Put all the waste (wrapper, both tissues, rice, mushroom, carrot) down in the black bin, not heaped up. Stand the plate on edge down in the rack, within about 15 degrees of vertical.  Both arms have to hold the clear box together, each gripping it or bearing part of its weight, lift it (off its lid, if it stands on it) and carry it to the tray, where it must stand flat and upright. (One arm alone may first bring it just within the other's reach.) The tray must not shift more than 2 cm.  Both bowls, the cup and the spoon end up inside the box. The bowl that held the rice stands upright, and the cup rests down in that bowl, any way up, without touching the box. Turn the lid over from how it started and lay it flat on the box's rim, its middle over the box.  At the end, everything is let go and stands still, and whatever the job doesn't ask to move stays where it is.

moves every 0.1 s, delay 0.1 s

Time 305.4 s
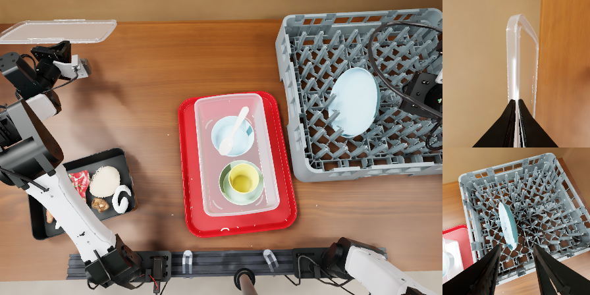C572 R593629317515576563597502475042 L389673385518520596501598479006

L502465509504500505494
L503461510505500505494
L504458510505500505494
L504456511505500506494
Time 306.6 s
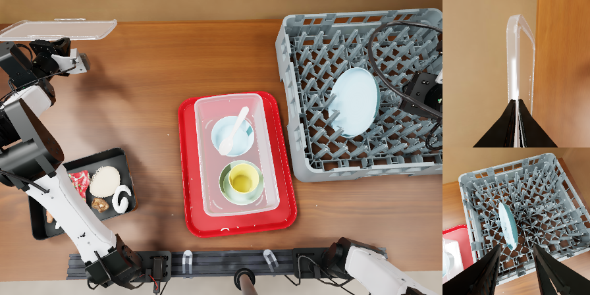C572 R593629317515576563597502475042 L390671386517529594500596471006

L512466510497501504494
L511466511495500505495
L512467511494500505495
L512471510497501505495
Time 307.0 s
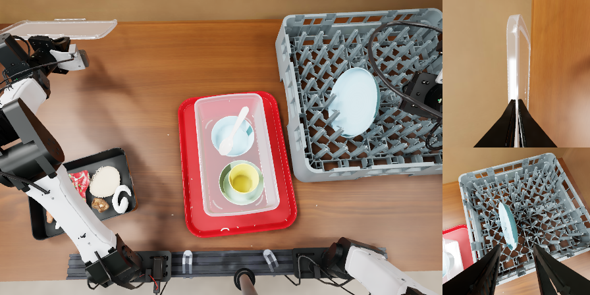C572 R593629317515576563597502475042 L390671387517539590502592460005

L512474510500501505495
L511479509500501504495
L511482508499501504495
L511486508499501503496
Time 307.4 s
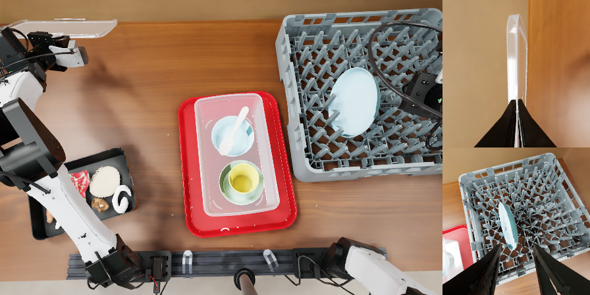C572 R593629317515576563597502475042 L390670387516543589500590456005

L511489508499501503496
L511493507498501502496
L510496507497501502496
L510499507497501502496
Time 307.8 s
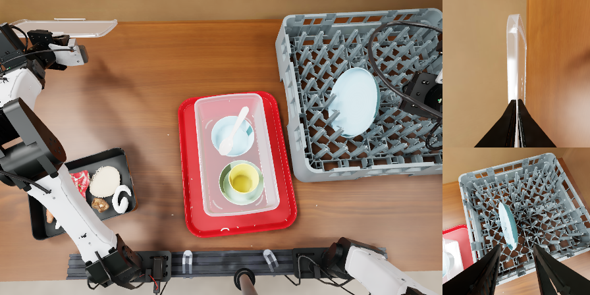C572 R593629317515576563597502475042 L390670387516546587500588453005

L510499508496501502496
L510501509495501501496
L510502511496501501496
L510504512
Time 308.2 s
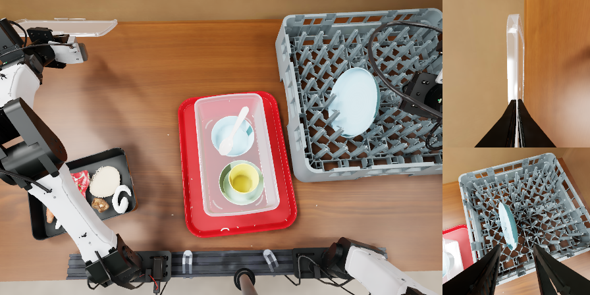C572 R593629317515576563597502475042 L390669388516550585500586450005

L510507513
L510508514
L500500500500500500496
L500500500
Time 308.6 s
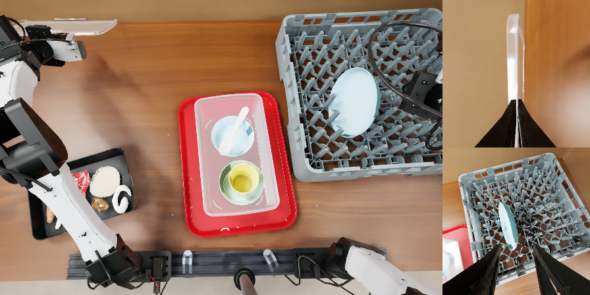C572 R593629317515576563597502475042 L390669389516551585501586449004

hold
L503500502
L504500502
L505499504500501501514
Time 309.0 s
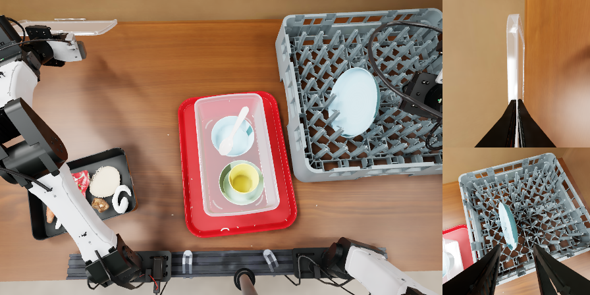C572 R593629317515576563597502475042 L390669389516550585501586449004

L507497506501501501512
L508496508501501501508
L507494509502501501500
L508493511
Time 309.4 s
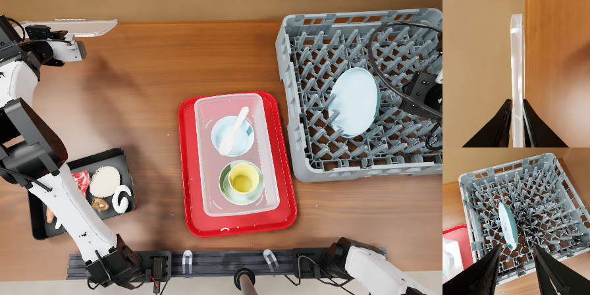C572 R593629317515576563597502475042 L390669389516550585501586449016

L510491513502502501500
L511489513503502501500
L511492512
L512496512
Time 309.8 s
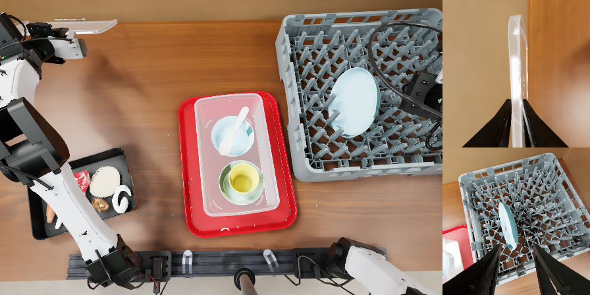C572 R593629317515576563597502475042 L391668391517549586499587451016

L512497513501502501500
L511497512
L506496509
L501497505500500500500
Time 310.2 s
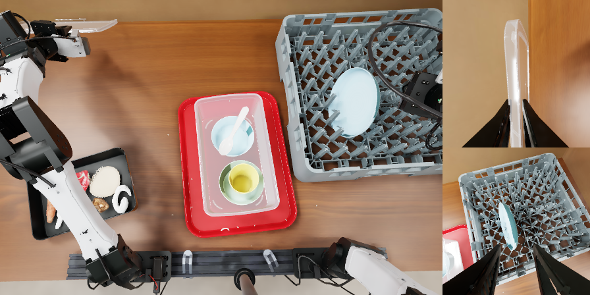C572 R593629317515576563597502475042 L392668393517548586498587451016

L498497503
L496498503499499500500
L496498503
L494498502500498500500
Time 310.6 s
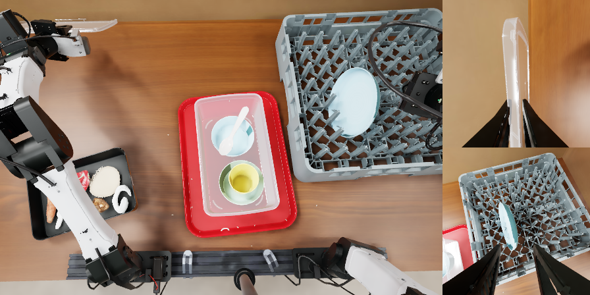C572 R593629317515576563597502475042 L392669394517549586498587451016

L494498501
L492498501
L489500501
L486500501
L486499500500497500500
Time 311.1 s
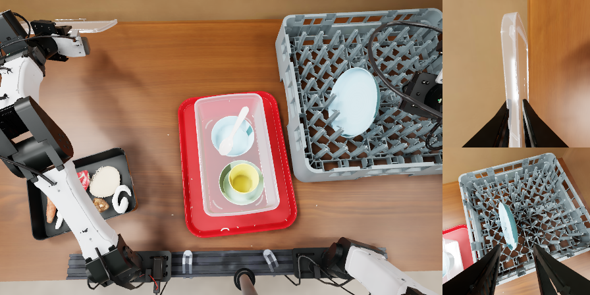C572 R593629317515576563597502475042 L390670394517549586498587451016

L489497500
L490497501
L490499503499498500500
L491500502
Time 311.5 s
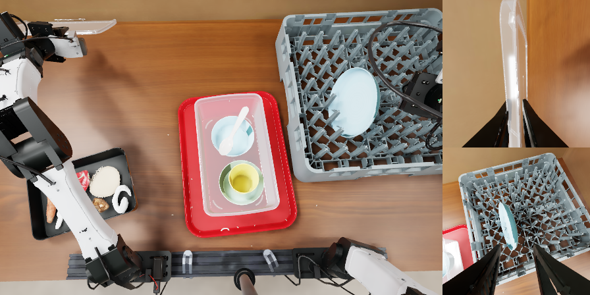C572 R593629317515576563597502475042 L388671394516549586499587450016

L490501502
L489500502
L490499502
L490500502500498501500
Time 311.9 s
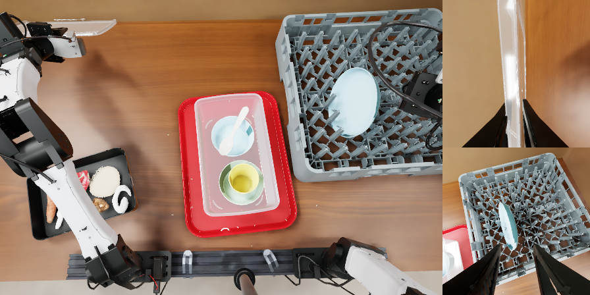C572 R593629317515576563597502475042 L386673394515550585499586450016

L490500502
L491499502
L493501500498498500500
L495502499
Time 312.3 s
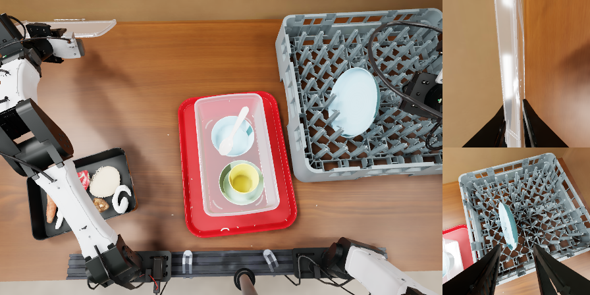C572 R593629317515576563597502475042 L385674395515550585499586449016

L496503499498498500500
L496504498
L497507497497499499500
L498507497497499499500
L498507498
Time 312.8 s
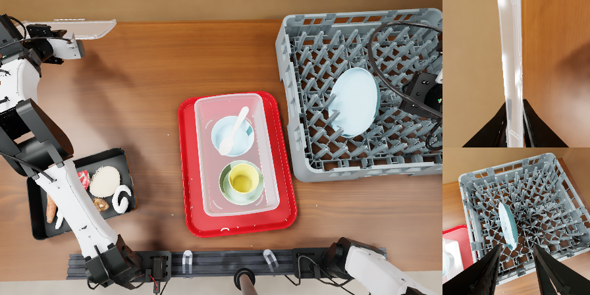C572 R593629317515576563597502475042 L385675394515552584500585448016

L497504499
L497503499
L497502499
L497501499
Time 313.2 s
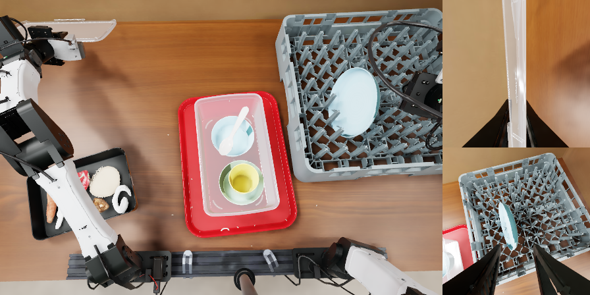C572 R593629317515576563597502475042 L385676394515552584500585447016

L497500499
L497499500
L497497501
L498497501
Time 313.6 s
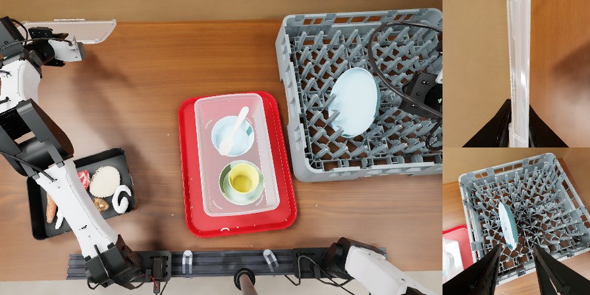C572 R593629317515576563597502475042 L385677394515553583500584446016

L498497500
L499498500
L499498500
hold
L499498500
L499498500
L499498500
hold
L499498500
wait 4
L501499500500500500484
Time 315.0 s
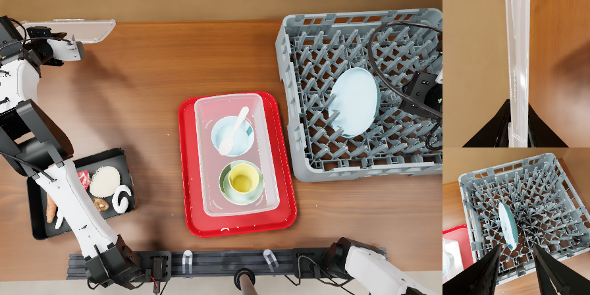C572 R593629317515576563597502475042 L384677394514553584500584446016

L501499500500500500484
hold
L501498501
L501498501
